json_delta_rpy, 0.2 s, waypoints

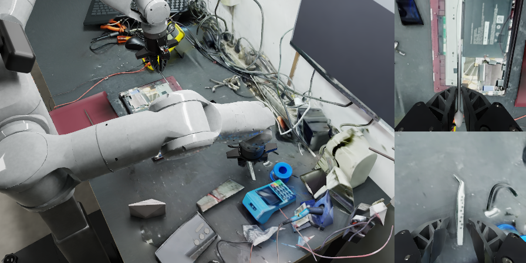R 553 -179 30, 17 13 -98, 92 -38 11, 31. L 451 256 135, 2 2 -100, -100 0 -2, 6. Camera 84 -673 1001, 31 55 -77, 87 -49 0

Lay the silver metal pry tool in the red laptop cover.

{"right": {"position": {"x": 0.3, "y": 0.6, "z": 0.0}}, "left": {"position": {"x": -100.3, "y": 21.6, "z": -59.1}, "rotation": {"roll": 2.1, "pitch": 0.2, "yaw": -2.8}, "grip": 0.00}}
